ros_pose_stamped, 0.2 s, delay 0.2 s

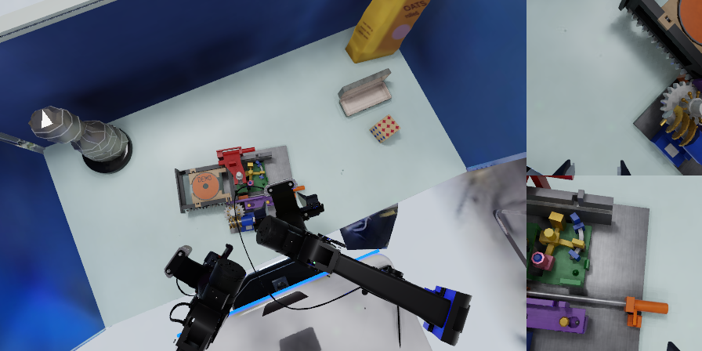R 320 -102 163, 59 -8 -80, -12 -99 1, 86. L 250 125 170, 45 7 -89, 53 -82 21, 26. Camera 284 -35 968, 14 -6 -99, -37 -93 0
right_pose: {position: {x: 0.3202, y: -0.1021, z: 0.1629}, orientation: {x: 0.948, y: -0.057, z: 0.313, w: 0.026}}
right_gripper: {position: 0.0860}
left_pose: {position: {x: 0.2500, y: 0.1251, z: 0.1701}, orientation: {x: 0.925, y: 0.299, z: 0.233, w: 0.038}}
left_gripper: {position: 0.0261}

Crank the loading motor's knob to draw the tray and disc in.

right_pose: {position: {x: 0.2943, y: -0.1450, z: 0.1679}, orientation: {x: 0.957, y: -0.037, z: 0.289, w: 0.019}}
right_gripper: {position: 0.0868}
left_pose: {position: {x: 0.2553, y: 0.0926, z: 0.1651}, orientation: {x: 0.895, y: 0.376, z: 0.236, w: 0.041}}
left_gripper: {position: 0.0260}
